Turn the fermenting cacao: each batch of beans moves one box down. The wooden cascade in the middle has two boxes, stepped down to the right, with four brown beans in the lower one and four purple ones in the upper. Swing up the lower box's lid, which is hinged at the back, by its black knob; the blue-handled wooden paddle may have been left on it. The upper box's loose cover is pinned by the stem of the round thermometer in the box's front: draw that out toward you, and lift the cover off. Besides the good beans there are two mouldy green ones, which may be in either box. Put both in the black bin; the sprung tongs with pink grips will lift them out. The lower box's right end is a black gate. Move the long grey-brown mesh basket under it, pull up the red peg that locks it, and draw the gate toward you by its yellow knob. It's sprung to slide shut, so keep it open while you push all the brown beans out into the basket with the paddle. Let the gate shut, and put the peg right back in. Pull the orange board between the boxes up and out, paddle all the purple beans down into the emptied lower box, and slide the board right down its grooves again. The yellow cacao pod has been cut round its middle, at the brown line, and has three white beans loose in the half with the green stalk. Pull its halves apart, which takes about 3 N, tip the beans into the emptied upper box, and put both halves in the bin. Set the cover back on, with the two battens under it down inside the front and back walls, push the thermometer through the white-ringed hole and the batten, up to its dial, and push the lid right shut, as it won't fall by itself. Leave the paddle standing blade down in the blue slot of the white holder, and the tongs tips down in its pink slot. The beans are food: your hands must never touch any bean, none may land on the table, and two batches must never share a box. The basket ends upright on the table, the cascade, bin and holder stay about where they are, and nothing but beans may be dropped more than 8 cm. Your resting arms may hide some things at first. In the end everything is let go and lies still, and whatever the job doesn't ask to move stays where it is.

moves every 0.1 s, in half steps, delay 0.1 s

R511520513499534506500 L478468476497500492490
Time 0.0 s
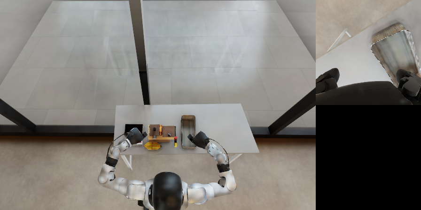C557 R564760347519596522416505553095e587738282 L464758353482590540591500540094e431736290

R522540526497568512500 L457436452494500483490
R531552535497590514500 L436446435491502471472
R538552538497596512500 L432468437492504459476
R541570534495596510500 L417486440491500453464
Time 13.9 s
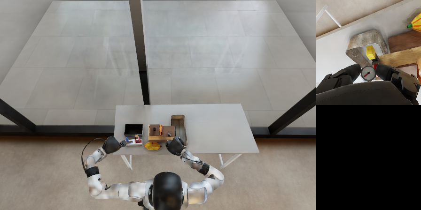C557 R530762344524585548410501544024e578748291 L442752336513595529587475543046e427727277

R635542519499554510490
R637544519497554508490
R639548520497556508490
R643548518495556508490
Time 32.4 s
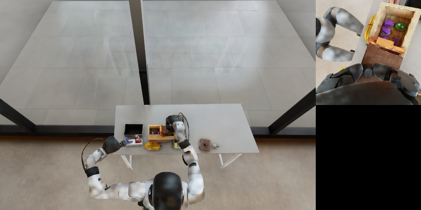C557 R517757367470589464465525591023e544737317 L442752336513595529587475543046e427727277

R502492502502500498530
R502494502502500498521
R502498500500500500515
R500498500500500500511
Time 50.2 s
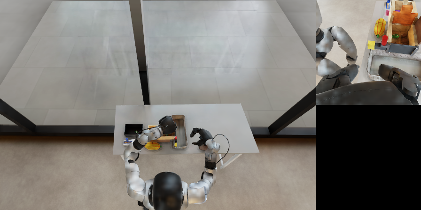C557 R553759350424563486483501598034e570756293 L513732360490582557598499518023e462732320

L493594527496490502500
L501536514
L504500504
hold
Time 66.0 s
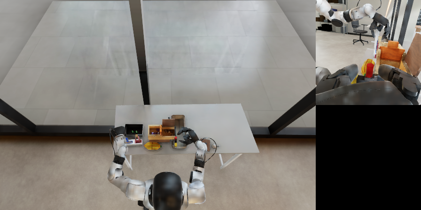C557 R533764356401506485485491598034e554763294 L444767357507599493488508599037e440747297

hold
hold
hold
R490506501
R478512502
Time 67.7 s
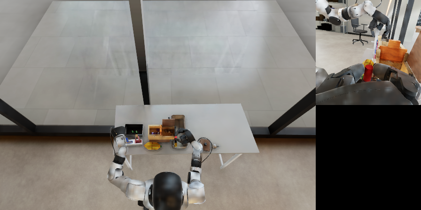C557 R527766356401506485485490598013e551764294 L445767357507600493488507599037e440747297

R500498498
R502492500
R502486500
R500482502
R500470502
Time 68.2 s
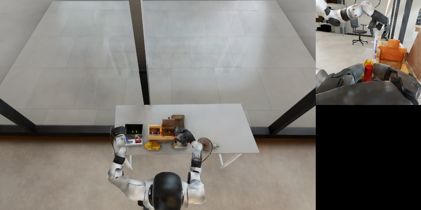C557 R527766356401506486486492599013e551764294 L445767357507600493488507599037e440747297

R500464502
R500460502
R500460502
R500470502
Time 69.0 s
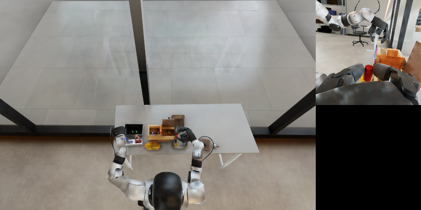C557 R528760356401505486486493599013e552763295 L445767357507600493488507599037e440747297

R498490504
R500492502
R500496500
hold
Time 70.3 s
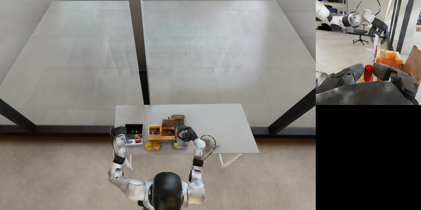C557 R530757356401509485485491598013e554762296 L445767357507600493488507599037e440747297

R555544491504506418490
R553548489504506414490
R553548489505506412490
R555548489507506412490
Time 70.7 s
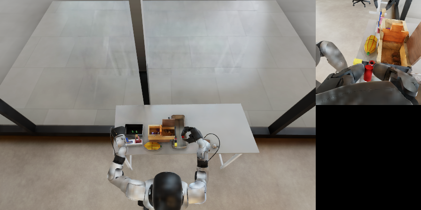C557 R540763355416553489483495598013e562760294 L445767357507600493488507599037e440747297

R559550492507508412490
R563550494507510412490
R565556494509510410490
R567562492509510410490
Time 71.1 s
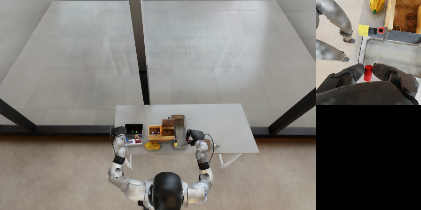C557 R549772353455589493483500599013e567758291 L445767357507600493488507599037e440747297

R555582495507508430490
R544598498507508450490
R530592499503508474490
R522574500501506486490
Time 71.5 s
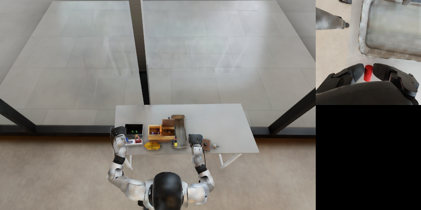C557 R556786352491600497485502599013e567760288 L445767357507600493488507599037e440747297

R516540502503504494490
R514520499
R512506497
R510504497
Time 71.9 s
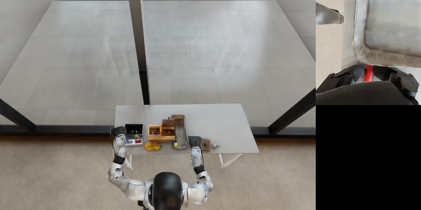C557 R557793352495600498485501599013e566762287 L445767357507600493488507599037e440747297

R510504497
R510502499
R510500499
R508500499
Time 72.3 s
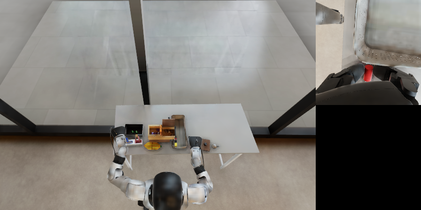C557 R558794352495600498486501599013e566762286 L445767357507600493488507599037e440747297

R504500500
hold
hold
hold
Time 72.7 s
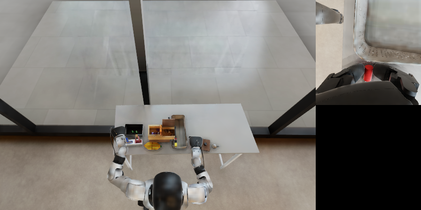C557 R558794352495600498487501599013e566762286 L445767357507600493488507599037e440747297

hold
R500500500500500500523 L504504502499500528500
R500500500500500500523 L508508503500500558500
R500500500500500500517 L510516503501500568500
R500500500500500500513 L508524501502498562500
R500482500500500500509 L502534500502498538500
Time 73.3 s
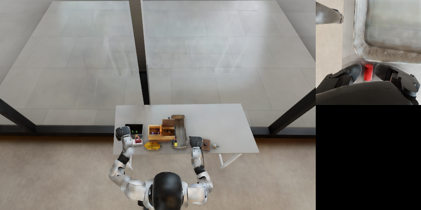C557 R558794352495600498487501599023e566762286 L447769358474596493487503599037e442748299

R500464500500500500507 L496540500502498518500
R498448500500500500507 L494526501501498506500
R500446502500500500506 L496512502
R485424468513484491506 L496502502
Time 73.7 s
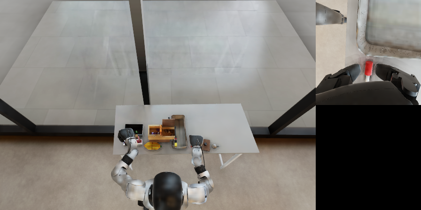C557 R558788352495600497487502599025e568761286 L447774357467594493486502599037e444750300

R470404437524466484505
R448410435541444474505 L498500502502500502463
R432428451549430471505 L498500502502500502463
R429452465551424467505 L500500500500500502477
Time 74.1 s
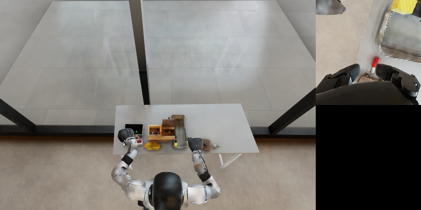C557 R554774343505599513466489593025e574758279 L446774358466594494486502599019e444750300

R430462471552422465505 L500500500500500500490
R430474475552422465500 L500500500500500500490
R432480477552422465500 L500500500500500500490
R433488481550422465500 L502484500
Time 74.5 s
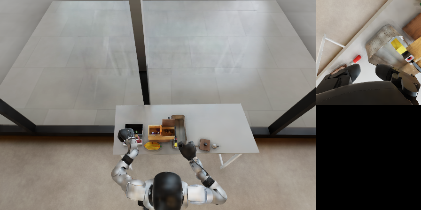C557 R541766339509584554421474555025e579754273 L446774358466594494486501599012e444750300

R437496484548424464500 L504468502
R441516512546426464500 L504440502
R444536539544430464500 L502420500
R469540531522456476500 L500440500
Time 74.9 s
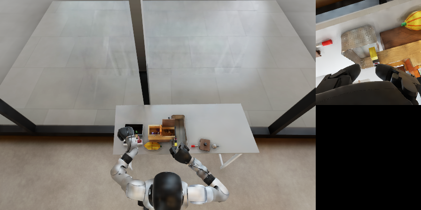C557 R530764341496563578403480511025e581752276 L447768358466594493485502599012e443748301

R491534507503482488500 L500474498
R503518494496496498500 L498494498
R502508498 L498494500
R504506498 L498496500
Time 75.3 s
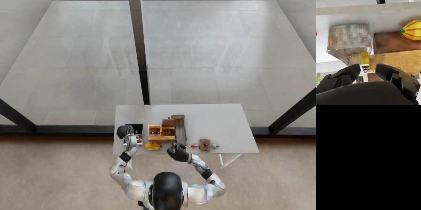C557 R527768343490557581401489495025e579753282 L447763358466594494486501599012e442745302

R504504498 L498496500
R502502498
hold
hold
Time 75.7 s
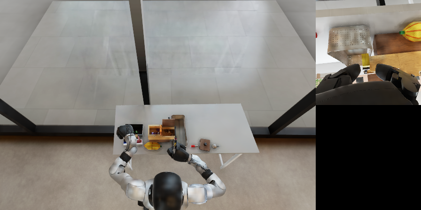C557 R527768343489558581401488496025e579753282 L447762358466594494486501599012e442745302

hold
L498444500
L498388500
L518358502503510494490
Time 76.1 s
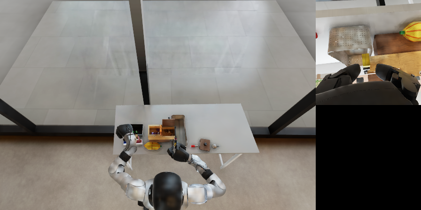C557 R527768343490558581401488496025e579753281 L446756358465593495485500599012e442742303

L536366502501520488490
L579408512509544475490
L615444519513564465490
L642478526520580458490
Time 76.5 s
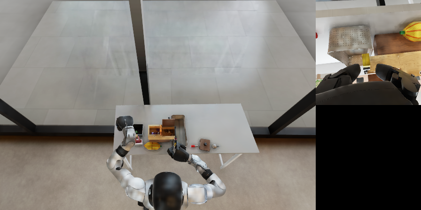C557 R527768343490558581401488496025e579753281 L455734360473596506502495600012e442732309

L650486529524584456490
L652494531527584454490
L650496531527584454490
L644518530524582456490
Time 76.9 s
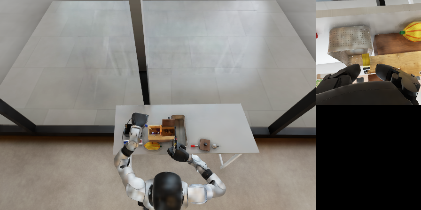C557 R528768343490558581401488496025e579753281 L481731365508596526546473585012e449738313

L640538528524580456490
L597588516515554471490
L554626505508530483490
L524592496503514494490
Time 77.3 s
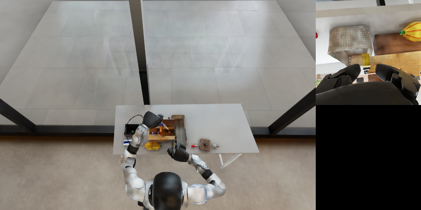C557 R528768343490558581401488496025e579753281 L501741370538588529566452558012e456745313

L516536498502508498490
L514502497502506498490
L512500497
L512498497
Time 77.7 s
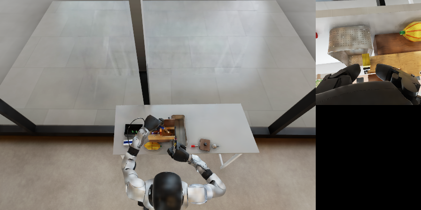C557 R528768343490558581401488496025e579753281 L502750370540587528567451556012e456749310

L512498497
L508498497
L506498497
L504498498
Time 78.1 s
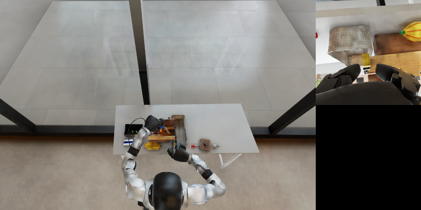C557 R528768343490558581401488496025e579753281 L503750370540587528568451555012e456749311

hold
hold
hold
hold
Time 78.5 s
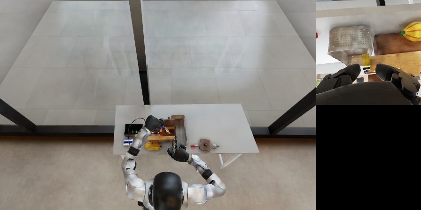C557 R528768343490558581401488496025e579753282 L503750370541587528568451555012e457748311

R499508508 L514496499499500530490
R500516518 L530494499498502560490
R499524526 L536496500498500582490
R499526526 L532504499495498588490
R500516516e498494520 L522518502496498584490
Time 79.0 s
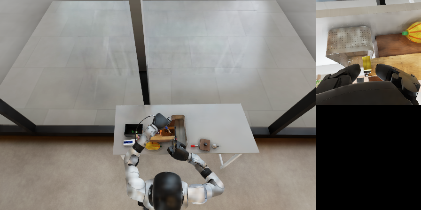C557 R528771346490559580401488496025e577754283 L510746369511595528582476551012e462741317

R499508508e504488517 L516528506496500578490
L499534506495526556490
L485532507493550535490
R500500502500500500473 L476528504486570515490
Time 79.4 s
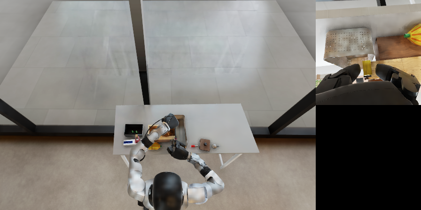C557 R527773347489559580401488496025e577753286 L514749369475592529590511542012e470731322

R502498502500500500473 L478520500483580504490
R502498502500500500483 L480514498486552501490
R498498500500500500490e503492506 L480516494488522501490
R498498484500500500490 L488518497496504502490
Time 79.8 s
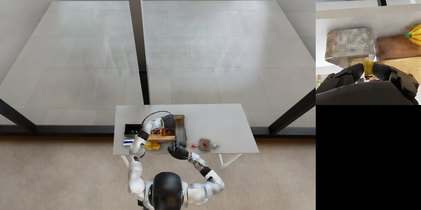C557 R528773348490559580401488496013e577752285 L512751370483593532599516504012e471723323

R497498468502500500490 L490516501
R498498458 L490520503
R498498456 L491516505
R497496453 L491516505
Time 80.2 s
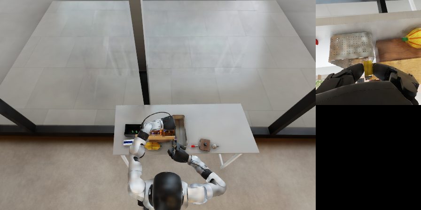C557 R528773342490559580401488497013e579751283 L511754369484594531599517502012e471724323

R497496453e518484478 L492518503
R499496454e518482480 L494514503
R497496453 L494506503
R497496470 L493502505
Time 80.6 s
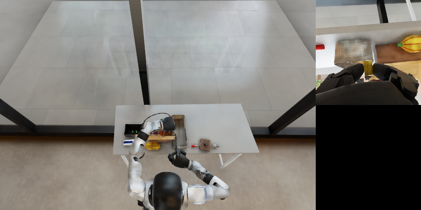C557 R528773334490559580401489496013e582749278 L511756369483594531599517502012e470726323

R497496486 L494502503
R498496496 L494502503
R498496496 L494500503
R498496496 L494502503
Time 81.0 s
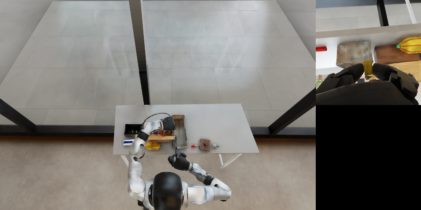C557 R528773332491559580401489497013e583748277 L511756369483593531599517502012e470726323

R498496498 L496500504
R498496500 L496500502
hold
hold
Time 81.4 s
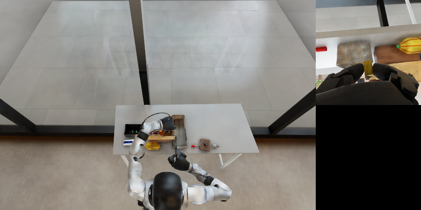C557 R528773332491559580401489497013e583748276 L510757369483594531598517503012e470726323

hold
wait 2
L516500500499500492490
L530500501499500486490
L540500502500500480490
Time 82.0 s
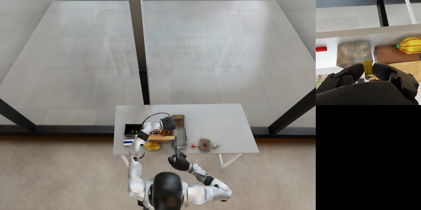C557 R528773332491559580401489497013e583748276 L512756369485594531599515503012e471726323

L540500502500498480490
L540500502500498480490
L540500502500498480490
L540502502500500478490
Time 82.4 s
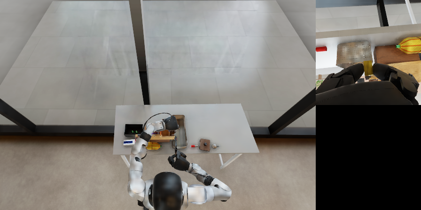C557 R528773332491559580401489497013e583748276 L519756369496595531600503503012e473727323

L540502502500500478490
L526502501499500486490
L512502501
L496476500500500496490
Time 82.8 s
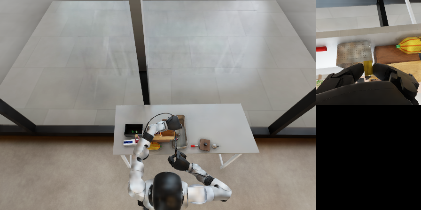C557 R528773331491559580401489497013e583748276 L525756370507595531600492503012e475728323

L488450499501500492490
L470422495500502482490
L456408494501504474490
L436406492501504466490
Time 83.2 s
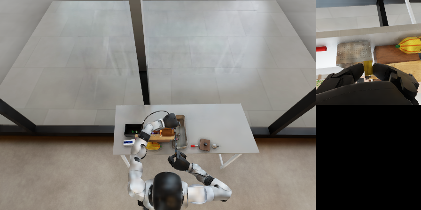C557 R528773331490559580401489497013e583748276 L520747371512594531599486505012e471727323

L427412489500502462490
L425442485499496466490
L429466483499492470490
L433482483498488476490
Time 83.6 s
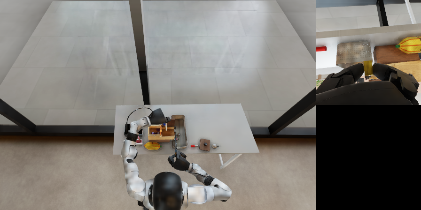C557 R528773331490559580401488497013e583748276 L505736370528591531594467509012e458727320

L433484485498484478490
L431492485498482478490
L433496485500482478490
L431496485500480478490
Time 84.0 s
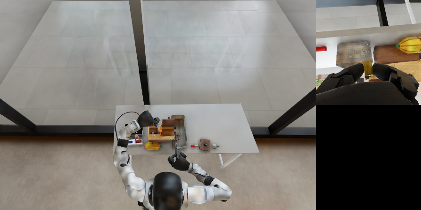C557 R528773331490559580401488497013e583748276 L491736367535588532588457521012e448732314

L431494487500480478490
L433494487500480480490
L457492492502488484490
L464492495503490488490
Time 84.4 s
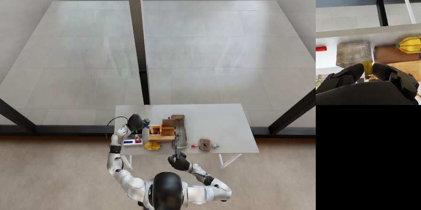C557 R528772331490559580401488497013e583748276 L479737365540585536579449533012e440736306

L466494495503490488490
L462498494501490490490
L470496495501492490490
L474496495501494492490
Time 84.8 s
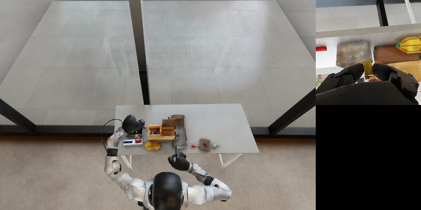C557 R528772332490559580401488497013e583748276 L473737364542582538574445538012e438736302

L476500496499494492490
L478500498501494494490
L480500498501494494490
L478500498501494494490
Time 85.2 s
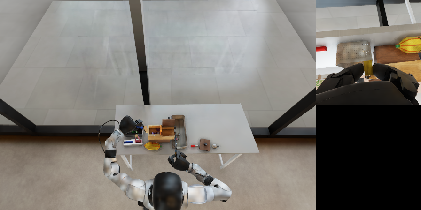C557 R528772332490559580401488497013e583748276 L469737364544581539571442540012e437737301

L480500496500494496490
L486498499
L492498499
L496496500
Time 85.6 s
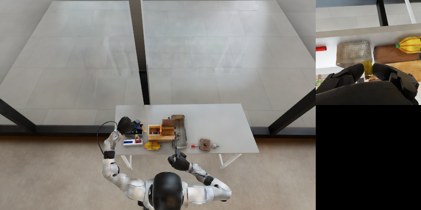C557 R528772332490559580401488497013e583748276 L467738364544580540569441542012e436737299

L496496500
L496496500
L496496500
hold
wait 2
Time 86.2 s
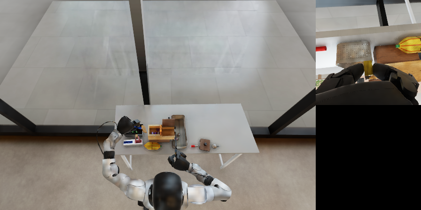C557 R528772332490559580401488497013e583748277 L467737364544580541569441542012e436737299

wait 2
R500500520
R500500540
R503504555
R504506557
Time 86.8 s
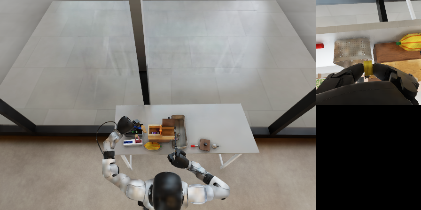C557 R527772336490558581401488496013e582749280 L466737364544580541569441542012e436737299

R504506557
R504506559
R504504539
R506502519
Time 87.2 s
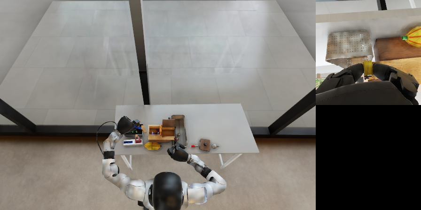C557 R527773345490558581401489496013e579750286 L466737364544580541569441542012e436737299

R506500505
R506502505
R506502505
R506500505e503492506
R506500505e503492506
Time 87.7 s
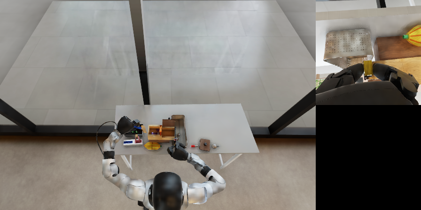C557 R527773346489558580401488495013e578750287 L466737364544580541569441542012e436737299

R506502505
R506502505
R504502504
R504500504
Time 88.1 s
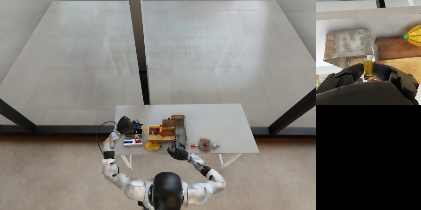C557 R527773346489559580401488495013e579750288 L466737364544580541569441542012e436737299

R504500502
hold
hold
hold
